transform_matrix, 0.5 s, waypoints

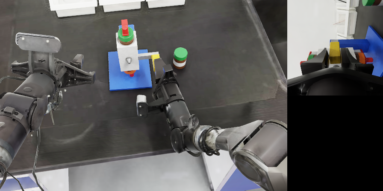R 528 -60 128, 98 18 0, 0 1 -100, 20. L 472 163 268, 85 -25 -47, 29 96 1, 52. Camera 13 50 819, 52 -7 -85, -14 -99 0
right matrix: 0.176 -0.005 0.984 0.528 -0.984 0.011 0.176 -0.060 -0.012 -1.000 -0.003 0.128; gripper: 0.020
left matrix: -0.447 0.285 0.848 0.472 0.144 0.958 -0.247 0.163 -0.883 0.011 -0.469 0.268; gripper: 0.052

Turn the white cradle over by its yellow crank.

right matrix: 0.180 -0.008 0.984 0.527 -0.984 0.010 0.180 -0.061 -0.011 -1.000 -0.006 0.126; gripper: 0.017
left matrix: -0.472 0.293 0.832 0.474 0.153 0.956 -0.250 0.155 -0.868 0.009 -0.496 0.256; gripper: 0.054
